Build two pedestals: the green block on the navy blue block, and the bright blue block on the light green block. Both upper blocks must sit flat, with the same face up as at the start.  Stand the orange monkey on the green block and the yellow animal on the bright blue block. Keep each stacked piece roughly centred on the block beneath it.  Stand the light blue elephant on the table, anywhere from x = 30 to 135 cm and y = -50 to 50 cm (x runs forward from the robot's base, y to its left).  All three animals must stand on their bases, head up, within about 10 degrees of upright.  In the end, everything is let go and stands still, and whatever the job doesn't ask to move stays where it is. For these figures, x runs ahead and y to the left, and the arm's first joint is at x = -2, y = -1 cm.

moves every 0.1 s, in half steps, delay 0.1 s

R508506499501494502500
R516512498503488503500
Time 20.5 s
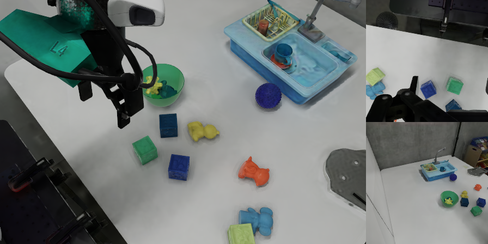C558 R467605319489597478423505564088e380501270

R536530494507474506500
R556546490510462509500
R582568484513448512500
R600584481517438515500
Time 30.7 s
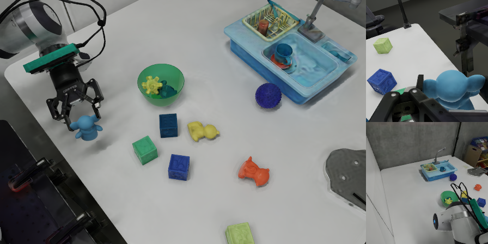C558 R436669354541530414409524465075e391546351

R502600553491508478490
R511574547497504486490
R512550545498504490490
R510526541501502493490
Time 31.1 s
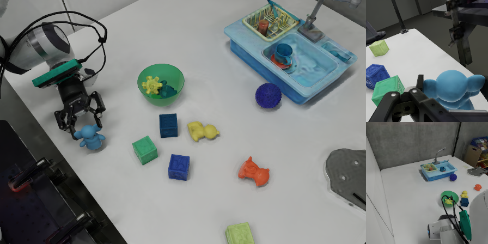C558 R434684356540521411411530466075e389566359

R511512539501502493490
R512504534502502495490
R511500532502502495490
R512502530502502495490
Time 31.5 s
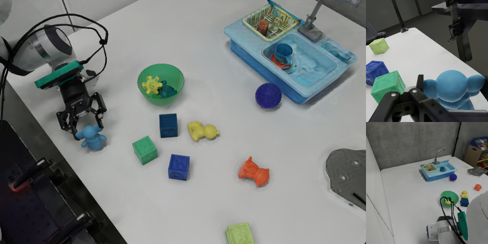C558 R434686357540520411411530467075e389570360

R511502528502502495490
R511504528
R511506526
R509504522
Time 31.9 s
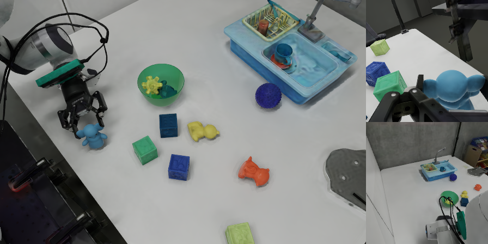C558 R434686359540519410411532467075e390571360

R506500515
R501498508
R499498503
hold
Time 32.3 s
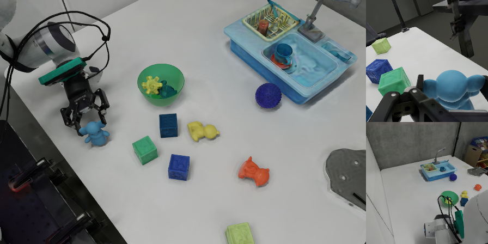C558 R435686361540520410411533468075e390573360

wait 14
R503506503501500502490
R504516505502500506490
R503518503
R503520503
R503520503
R503518503
R503518503
R503518503
R503518503
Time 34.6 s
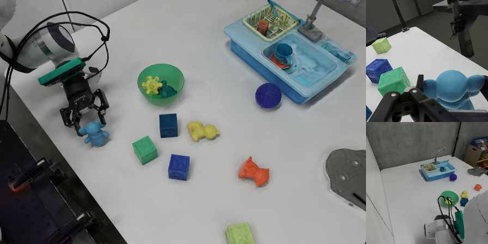C558 R435687361540520411411533468075e390573360

R503516501
R503512501
R502508504
R500504504
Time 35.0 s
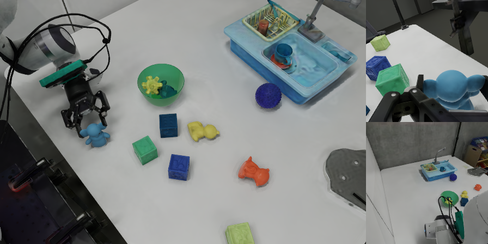C558 R436688361540521411411532468075e390574360

R498500505
R498500505500500500514
R497500503499500498513
R498500501499500498513
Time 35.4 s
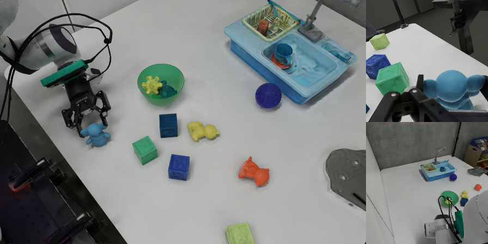C558 R436689361540522411411531468079e391574360

R497500499499500498506
hold
hold
R500496500
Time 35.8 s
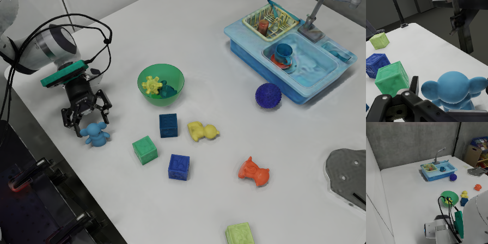C558 R436689361540522411411531468088e391574360

R500496500
R500496500
R500496500
hold
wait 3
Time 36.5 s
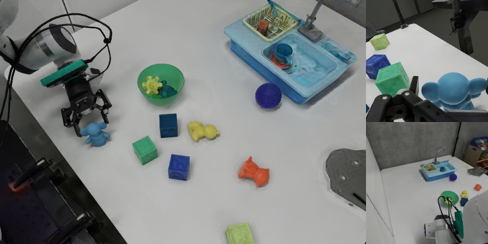C558 R436689361540522411411531468088e390574360

hold
R490498513
R479496524
R469494536499500503500
R462496544
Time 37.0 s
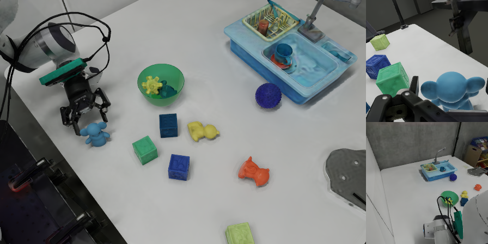C558 R434688363540521411411532468088e390575360

R459494549
R459494553
R467468563502498504500
R477444570503500503500
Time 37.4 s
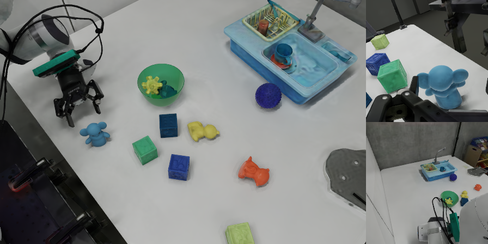C558 R428686370539522411411532468088e389577360

R517422547516504508500
R556408520529508512500
R595404485541512520500
R624406454552514526500
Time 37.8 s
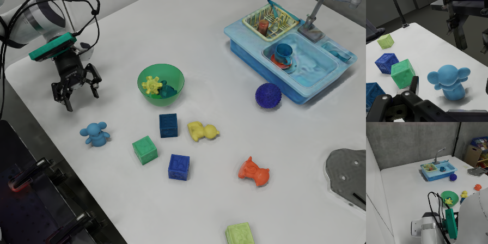C558 R430678378538528412410535472088e390571359

R638416426555514529500
R639426407554512527500
R633442396552510526500
R627458394551506525500
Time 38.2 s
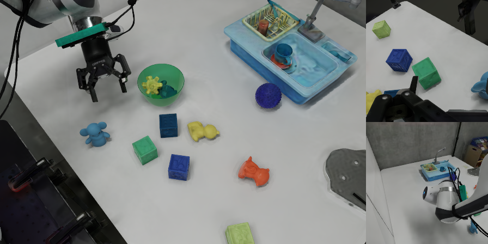C558 R453667373525554419405531491088e403547350

R622476396551504525500
R621488401552502522500
R617504405555502523500
R614514408557504522500
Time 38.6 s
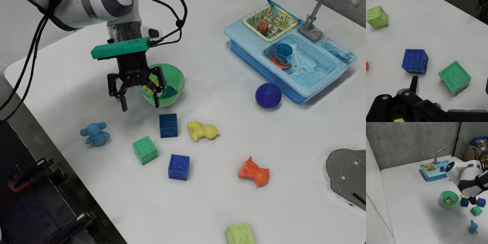C558 R476665360514574434403523504088e415531336

R598532417559506523500
R583546427564508524500
R556562442556506520500
R535574453550502516500
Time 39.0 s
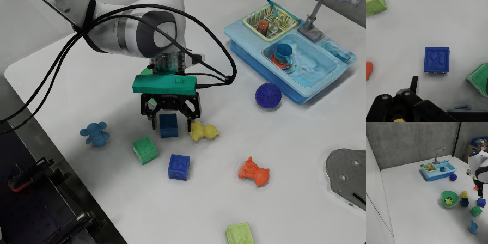C558 R495671348502590457402510516088e427527324

R510576472534498510500
R494578485522494506500
R486566497512492504500
R484552502507492501500
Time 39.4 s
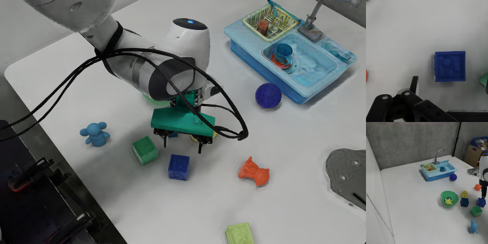C558 R499681341495596471402501521088e435530318

R489530505506492500500
R495512504506494500500
R500502504506494500500
R502498506506494500500
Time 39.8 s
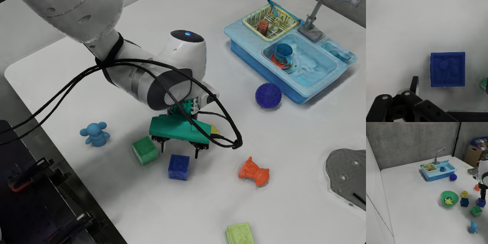C558 R497687341495596472402500520088e437533320

R502498506506494500500
R502498504506494500500
R499498503506494500500
hold
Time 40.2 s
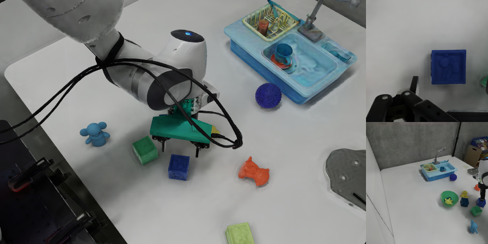C558 R498687342495596473402500519088e437533320

R494498496
R493498494
R494496496
R495494498
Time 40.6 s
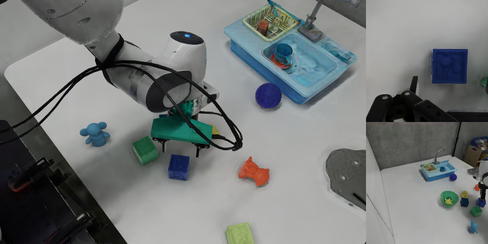C558 R498687342496597474402500517088e438533320

R497492499
R497492499
R498494501
hold
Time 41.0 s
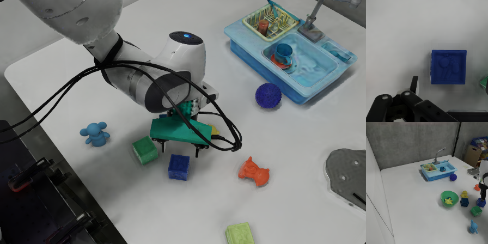C558 R498687341496597475402500517088e437532319

hold
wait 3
R501512497
R501522497
R504540494
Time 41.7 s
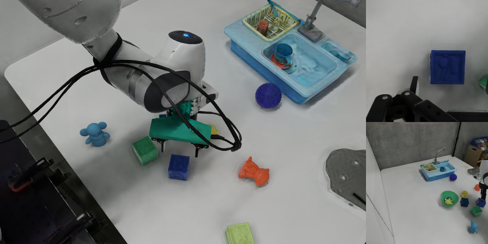C558 R497686341496597475402500518088e437532319

R510556492
R513566490501498497500
R515570489
R514564492
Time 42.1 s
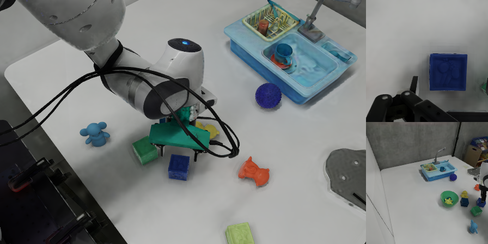C558 R497691340496597475402500518088e439534320

R513558495
R509546494498498501500
R505540496496498502500
R508530499
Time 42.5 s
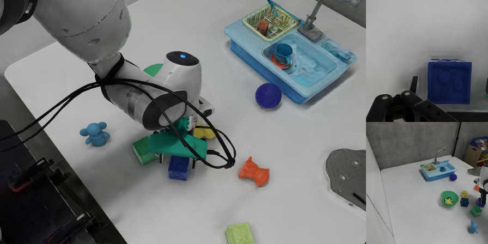C558 R495697338495597475402500518088e441538321

R512524504
R515520505
R516518507
R516518507497498499460
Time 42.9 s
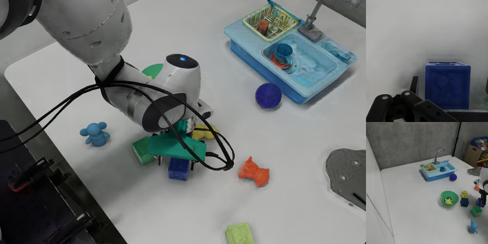C558 R495698337494597475402499518088e441539321

R516518507497498499460
R515516505497498499460
R509514501497498499460
R506508500498500501460
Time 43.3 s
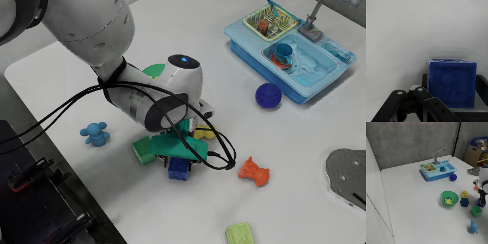C558 R496700338495597474401499517061e442540322

R501502497498500501460
R501502497500500500460
R501502497499500498460
R501502497499500498460
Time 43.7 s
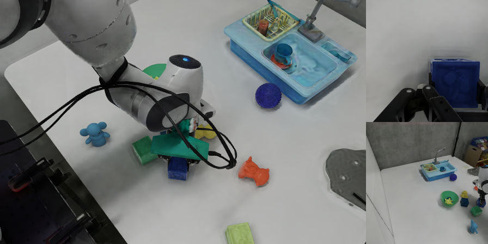C558 R496700338495596474401499517050e442541322

R501502497
R501502497
R501502497
R501502497
R501502497
R501502497
R501502497
R501502497
R501502497
R501502497
R501502497
R501502497
R497488493498500501490
R494474490
R501440476496498502490
R510408461496494502490
R534374441498488501490
R553352424502482499490
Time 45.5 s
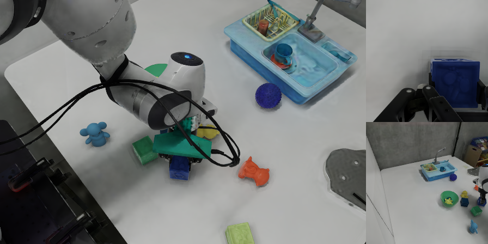C558 R499696337495596473401499515050e442538320

R565358396502480499490
R567374373501480502490
R569404357501478502490
R570430353499478503490
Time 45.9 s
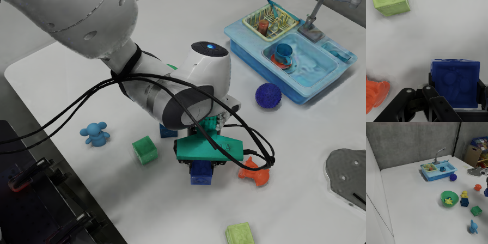C558 R513679324500596474400501505050e441530311

R571460357499478503490
R575480366499476503490
R573504388500476500490
R572524406500476500490
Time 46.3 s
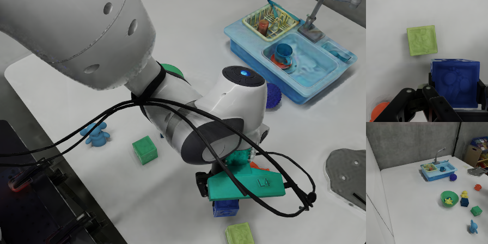C558 R525673302501596473400499494050e444528301

R557546433499478498490
R545558456499480498490
R528554480501486497490
R519544494502490499490
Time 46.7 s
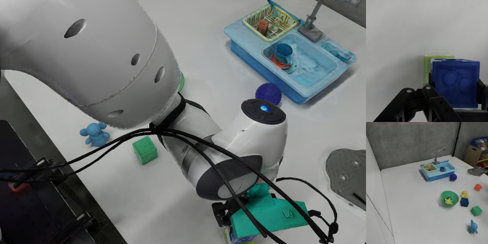C558 R533679290503596473401499484050e449533296

R513522501501494497490
R510506504
R509496505
R506490504
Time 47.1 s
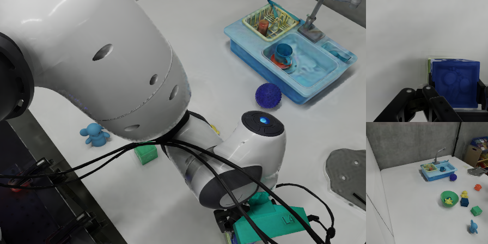C558 R534685289504596473402499481050e453537297

R503490503
R503492503
R501492502
R498492501
